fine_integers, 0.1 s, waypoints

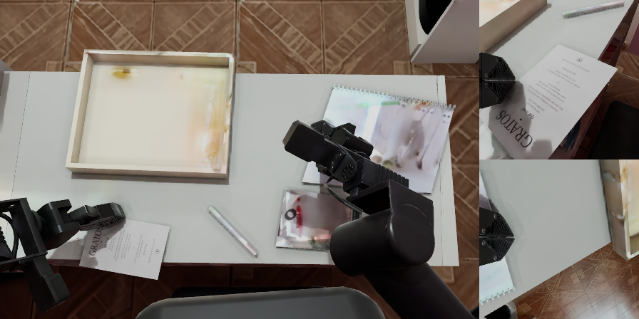R 430 -124 23, 59 19 -78, 75 -49 45, 0. L 266 258 14, 28 -51 -81, -38 72 -58, 0. Camera 148 -2 860, 26 3 -97, 2 -100 -3
42999,-12422,2304,23987,14915,9580,0,26609,25839,1404,-6948,27682,-8907,0

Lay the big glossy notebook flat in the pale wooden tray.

43027,-15663,2291,23952,14774,9356,108,25954,25929,1450,-6922,27831,-8758,0
